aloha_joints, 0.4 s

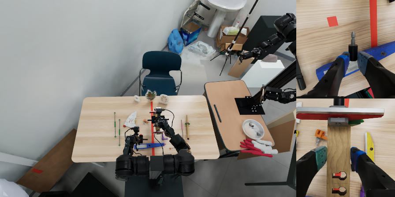R joints 33 12 -39 80 33 -32 -61, 392 -46 143, 54 15 -83, 7 -99 -14, 32. L joints 6 -12 10 103 -27 5 73, 241 80 85, 29 -34 -90, -15 -94 31, 12. Camera -97 46 1329, 49 -3 -87, -4 -100 1
[0.099, -0.205, 0.180, 1.798, -0.473, 0.083, 1.275, 0.13, 0.572, 0.207, -0.683, 1.400, 0.572, -0.552, -1.063, 0.35]

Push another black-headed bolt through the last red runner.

[0.199, -0.183, 0.112, 1.852, -0.742, 0.075, 1.192, 0.00, 0.572, 0.206, -0.682, 1.399, 0.572, -0.552, -1.063, 0.00]
